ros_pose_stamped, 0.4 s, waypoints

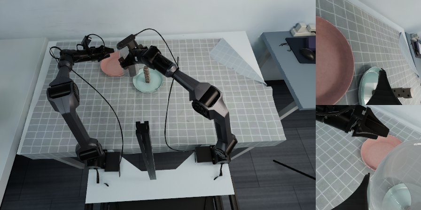R 405 122 276, 59 51 -62, 66 -75 1, 80. L 515 241 192, 50 -74 -45, -20 -60 77, 49. Camera -196 -7 937, 46 0 -89, -4 -100 -2
right_pose: {position: {x: 0.4053, y: 0.1224, z: 0.2765}, orientation: {x: -0.843, y: -0.319, z: -0.407, w: 0.149}}
right_gripper: {position: 0.0798}
left_pose: {position: {x: 0.5150, y: 0.2407, z: 0.1917}, orientation: {x: 0.851, y: 0.030, z: 0.279, w: 0.444}}
left_gripper: {position: 0.0486}

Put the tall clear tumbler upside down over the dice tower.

right_pose: {position: {x: 0.4400, y: 0.0588, z: 0.2742}, orientation: {x: -0.861, y: -0.299, z: -0.391, w: 0.131}}
right_gripper: {position: 0.0392}
left_pose: {position: {x: 0.5152, y: 0.2407, z: 0.1918}, orientation: {x: 0.851, y: 0.030, z: 0.279, w: 0.444}}
left_gripper: {position: 0.0495}
